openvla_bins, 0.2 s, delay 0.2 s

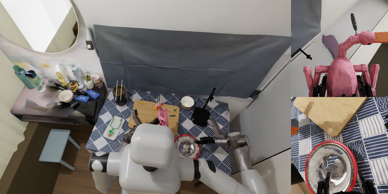R 362 294 1167, -56 20 80, 78 -17 60, 58. L 108 130 1078, 77 -52 -37, -29 23 -93, 62. Camera 1243, 0 -56 -83

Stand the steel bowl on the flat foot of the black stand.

128 127 128 128 127 129 53 128 128 128 128 128 128 77
